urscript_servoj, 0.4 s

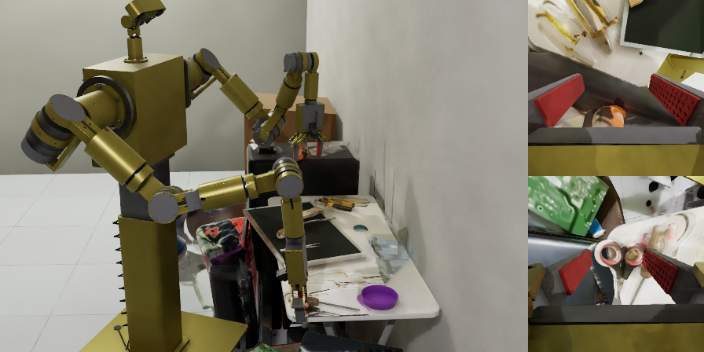R joints -41 95 -114 57 20 -97 11, 612 -310 15, 7 12 -99, -22 97 11, 69. L joints -130 -76 113 -115 -45 143 -3, 413 425 156, -2 -1 -100, -70 -71 2, 83. Camera 983 -1618 864, -32 88 -34, 94 34 0
servoj([-0.7180, 1.6588, -1.9832, 0.9878, 0.3461, -1.6957, 0.1978]) # right
rq_move(44) # right
servoj([-2.2743, -1.3329, 1.9661, -2.0101, -0.7877, 2.4964, -0.0609]) # left
rq_move(0) # left

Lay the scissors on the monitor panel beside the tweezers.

servoj([-0.7318, 1.6841, -2.0377, 0.9993, 0.2853, -1.7031, 0.2452]) # right
rq_move(0) # right
servoj([-2.2667, -1.3349, 1.9680, -2.0185, -0.7858, 2.4981, -0.0660]) # left
